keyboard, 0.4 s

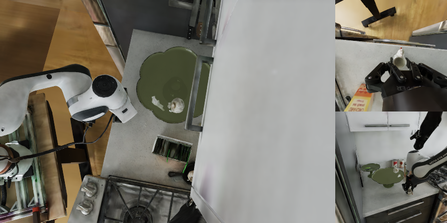R -182 1038 207, -1 100 0, 11 0 99, 49. Camera 1071, 0 98 19, 100 0 0

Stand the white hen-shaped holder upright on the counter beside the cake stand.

> x40
